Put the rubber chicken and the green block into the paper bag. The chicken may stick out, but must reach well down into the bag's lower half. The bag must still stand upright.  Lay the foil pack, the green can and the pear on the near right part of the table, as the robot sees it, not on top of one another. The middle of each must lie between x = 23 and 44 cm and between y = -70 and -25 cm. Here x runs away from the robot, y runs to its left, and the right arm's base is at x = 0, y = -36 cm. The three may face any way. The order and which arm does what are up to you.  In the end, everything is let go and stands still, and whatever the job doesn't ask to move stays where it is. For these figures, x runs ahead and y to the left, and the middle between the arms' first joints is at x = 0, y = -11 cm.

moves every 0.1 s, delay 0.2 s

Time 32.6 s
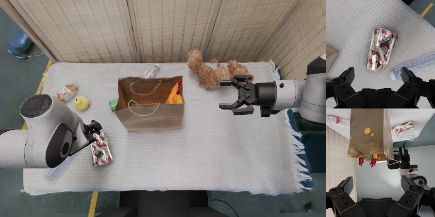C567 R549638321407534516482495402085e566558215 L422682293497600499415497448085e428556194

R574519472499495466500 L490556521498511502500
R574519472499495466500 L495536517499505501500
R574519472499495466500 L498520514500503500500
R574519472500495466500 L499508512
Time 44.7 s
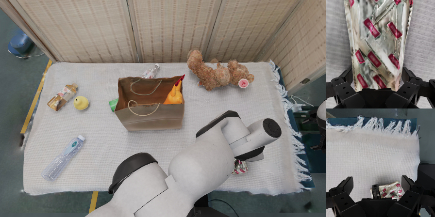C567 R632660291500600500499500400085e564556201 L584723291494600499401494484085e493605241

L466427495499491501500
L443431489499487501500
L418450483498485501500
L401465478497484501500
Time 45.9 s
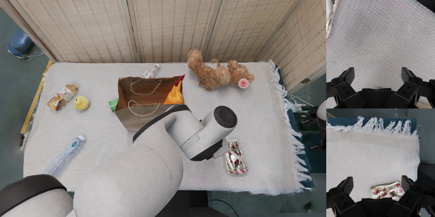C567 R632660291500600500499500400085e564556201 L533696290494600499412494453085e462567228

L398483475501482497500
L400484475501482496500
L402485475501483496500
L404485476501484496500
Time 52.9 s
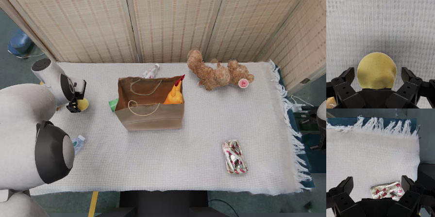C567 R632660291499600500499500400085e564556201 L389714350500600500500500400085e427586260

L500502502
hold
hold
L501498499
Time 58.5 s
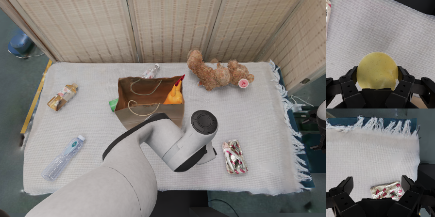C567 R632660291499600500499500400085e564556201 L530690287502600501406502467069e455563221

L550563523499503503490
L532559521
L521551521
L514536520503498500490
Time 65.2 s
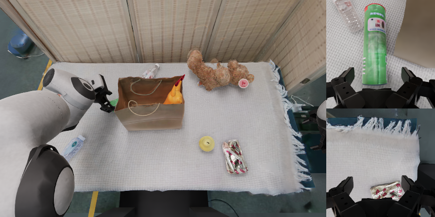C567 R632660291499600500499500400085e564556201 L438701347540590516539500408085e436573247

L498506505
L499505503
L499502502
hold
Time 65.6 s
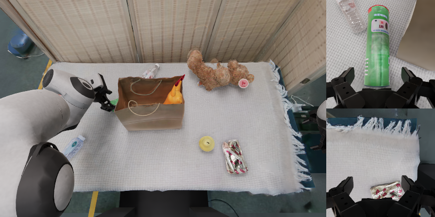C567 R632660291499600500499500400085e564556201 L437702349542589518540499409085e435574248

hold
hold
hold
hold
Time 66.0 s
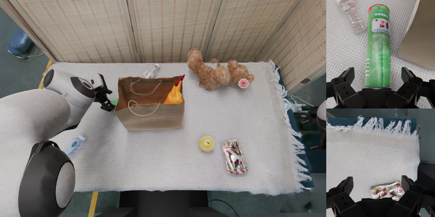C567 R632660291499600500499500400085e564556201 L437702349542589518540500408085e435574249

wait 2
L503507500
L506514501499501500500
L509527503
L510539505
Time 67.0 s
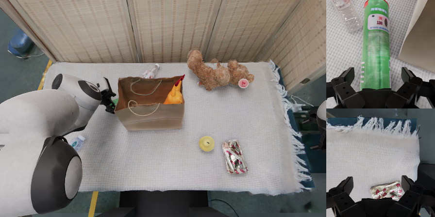C567 R632660291499600500499500400085e564556201 L441711349541589517539500408085e436578253

L500511508
L499505507
L498502506
L498501505
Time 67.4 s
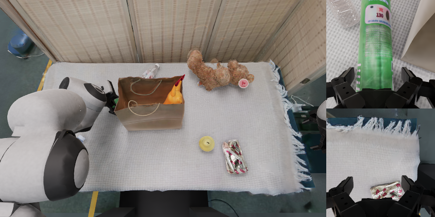C567 R632660291499600500499500400085e564556201 L442717350541590517539499408085e437582257

L499502504
L500502503
L500503502
L500502501
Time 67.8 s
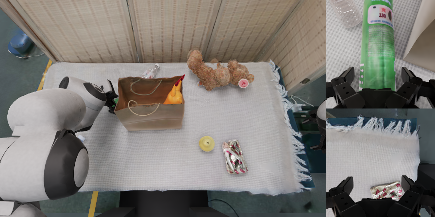C567 R632660291500600500499500400085e564556201 L442717351541589517539500408085e437582258

hold
hold
hold
hold
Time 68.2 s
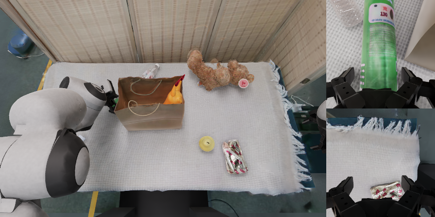C567 R632660291500600500499500400085e564556201 L442718352541589517539500408085e437583258

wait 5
L501499499500501500460
L501499499500501500460
L501499499500501499460
L501499499500500499460
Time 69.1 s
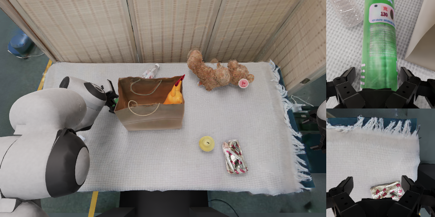C567 R632660291500600500499500400085e564556201 L442718352541589517539500408077e437583258

L500499499500500500468
L501500499500500500475
L501500499500500500476
L501500499500500500476
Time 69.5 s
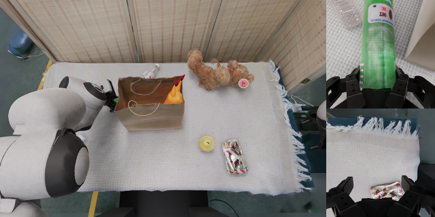C567 R632660291500600500499500400085e564556201 L442718352542589517539500408054e436583258

L501500499500500500476
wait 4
L490495494
L480490490
L456481482
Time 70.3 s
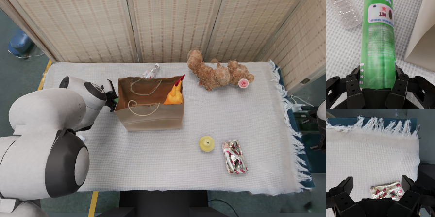C567 R632660291500600500499500400085e564556201 L442718352542589517538500408054e436583258

L435473474
L419469469
L410468465
L417468454499503500490
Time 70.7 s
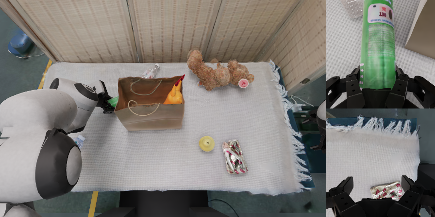C567 R632660291500600500499500400085e564556201 L431715349542589518540500408054e432581256

L428470444499505501490
L450470428498509501490
L468469416498512501490
L484467406498514501490
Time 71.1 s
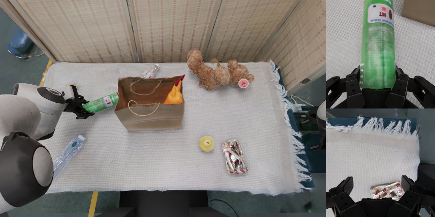C567 R632660291500600500499500400085e564556201 L405708338542589519538501408054e424575249

L492465400499515501490
L504465398499515500490
L513465399500515500490
L536470410500514500490
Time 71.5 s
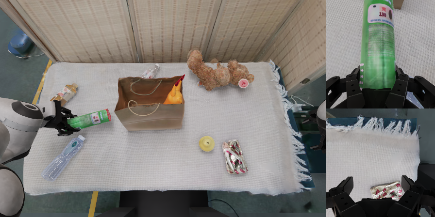C567 R632660291500600500499500400085e564556201 L396701314544589512526500404054e421566235

L555475421501513500490
L576483442501512501490
L589490460501511502490
L595496477501509503490
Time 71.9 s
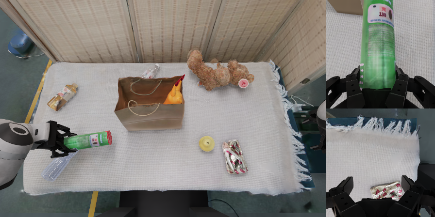C567 R632660291500600500499500400085e564556201 L405694290547588505513499401054e423558215

L596501487500508504490
L595503494500507503490
L593505497500506503490
L592506499500505503490
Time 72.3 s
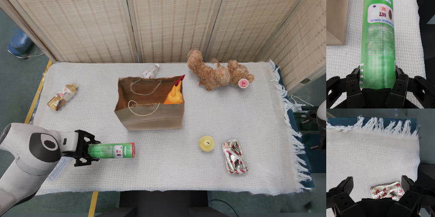C567 R632660291500600500499500400085e564556201 L433693283547588500500500400054e428556202

L591506499500505502490
L591507498500505502490
L590510498500506502490
L590513498500506502490
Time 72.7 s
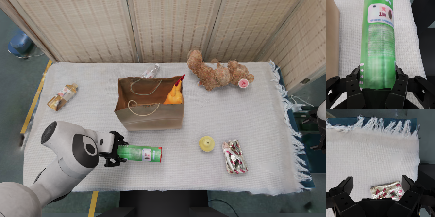C567 R632660291500600500499500400085e564556201 L462694281547588496491500400054e433555202

L592514499499506502490
L593517498499506502490
L594519497499505502490
L593524496499505502490
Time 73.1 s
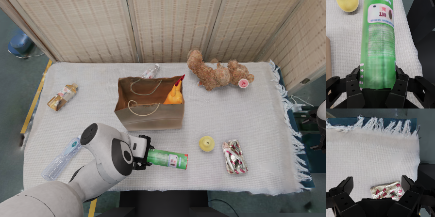C567 R632660291500600500499500400085e564556201 L489696277546588493482501402055e439556206

L591529495499505502490
L577537497499503502490
L565544500
L543547504
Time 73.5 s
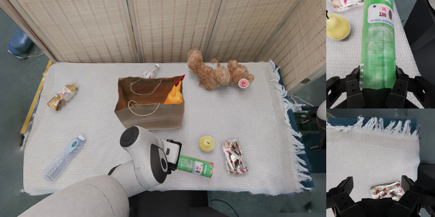C567 R632660291500600500499500400085e564556201 L516700272545589489473501404055e449559215

L527546508
L515537510
L509528512
L507516511
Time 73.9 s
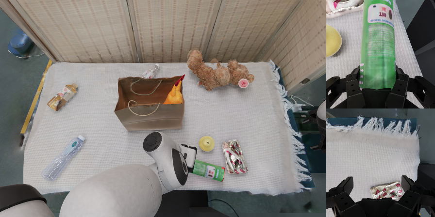C567 R632660291500600500499500400085e564556201 L528712270544589487473499404055e458565226

L506508510
L506503509
L505502509
L504502508
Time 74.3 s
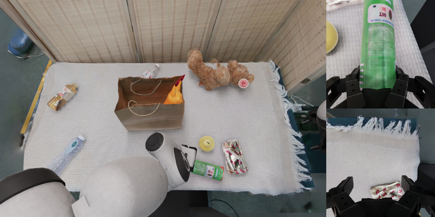C567 R632660291500600500499500400085e564556201 L529717270543589487473498404055e462569231

L504502508
L503502506
L503502504
L502502502
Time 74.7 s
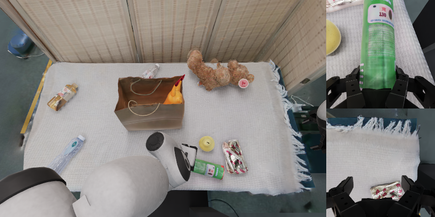C567 R632660291500600500499500400085e564556201 L529717272543589488474500403055e462569232

hold
hold
hold
hold
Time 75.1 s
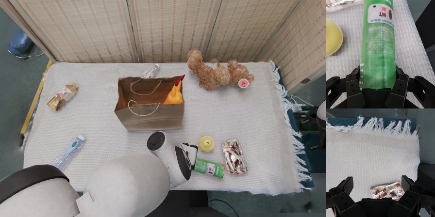C567 R632660291500600500499500400085e564556201 L530717273543589488474500403055e462570233

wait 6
L499499499500501500531
L499499499500501500531
L499499500500501500531
L499499500500501500522
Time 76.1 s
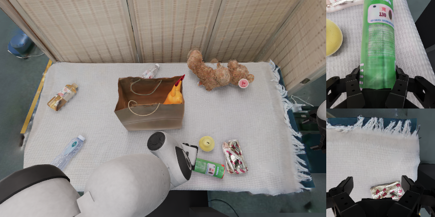C567 R632660291500600500499500400085e564556201 L530718272543589488474500403059e462570233

L499490500500500500514
L499481500500500500505
L497460499
L495442497
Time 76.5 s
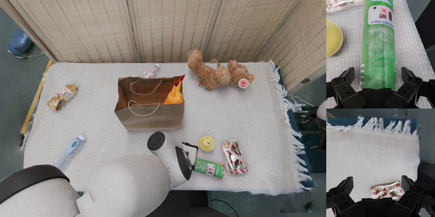C567 R632660291500600500499500400085e564556201 L530717273544589489474501404085e462569232

L482431493
L470426490
L452433487
L439441485497499502500
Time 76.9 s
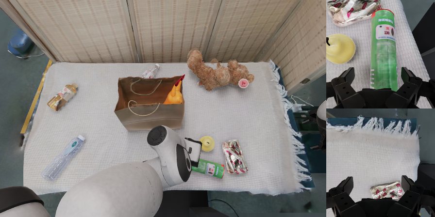C567 R632660291500600500499500400085e564556201 L532703275545589489473502404085e456564223

L440456485497499503500
L446469485497499503500
L463483486498499503500
L477494487498499503500
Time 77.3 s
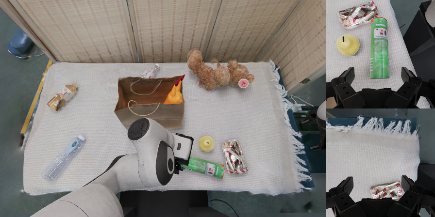C567 R632660291500600500499500400085e564556201 L520685275546588489472503404085e444557207

L486500489497499503500
L489503491497499503500
L491504493497499503500
L491504494497499503500
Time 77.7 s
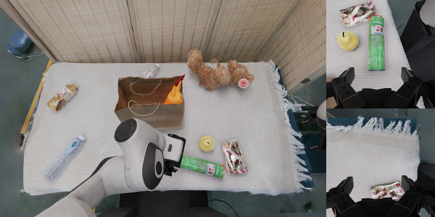C567 R632660291500600500499500400085e564556201 L515681273546588490473503404085e439556200

L492502495498499503500
L494501497
L497499499
hold
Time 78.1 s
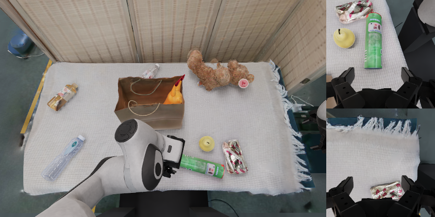C567 R632660291500600500499500400085e564556201 L513682272544589488473501404085e439556199

hold
hold
hold
hold
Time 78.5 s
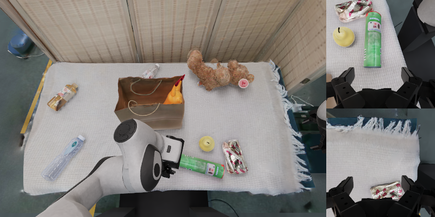C567 R632660291500600500499500400085e564556201 L512682271543589488474500403085e438555198

hold
hold
hold
hold
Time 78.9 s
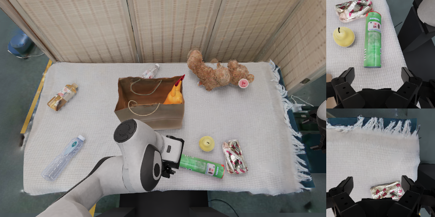C567 R632660291500600500499500400085e564556201 L512682271543589488474500403085e438555198

hold
hold
hold
hold
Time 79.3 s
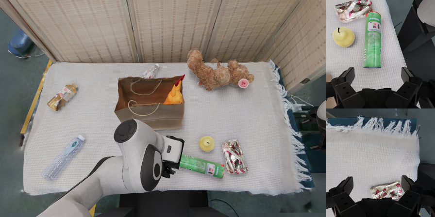C567 R632660291500600500499500400085e564556201 L512682271543589488474500404085e438555198

hold
hold
hold
hold
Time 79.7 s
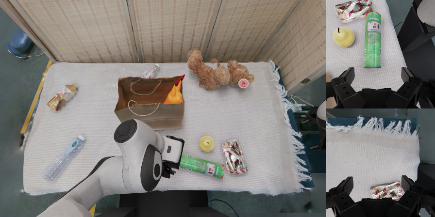C567 R632660291500600500499500400085e564556201 L512682271543589488474500404085e438555198

done
